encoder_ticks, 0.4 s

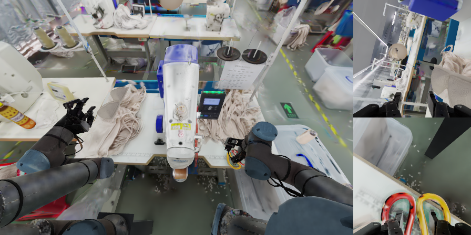R joints 68 -94 146 -142 -90 -53, 340 -292 11, 0 0 -100, -52 85 0, 44. L joints 94 -86 148 -231 -96 -100, 483 438 288, 98 -3 -19, -19 -20 -96, 44. Camera 77 -1 754, 59 5 -81, 4 -100 -3
2825,983,3706,436,1021,1450,44,3114,1069,3735,-583,957,909,44

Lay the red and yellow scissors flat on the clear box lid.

2826,974,3702,449,1021,1451,4,3114,1069,3735,-583,957,909,44
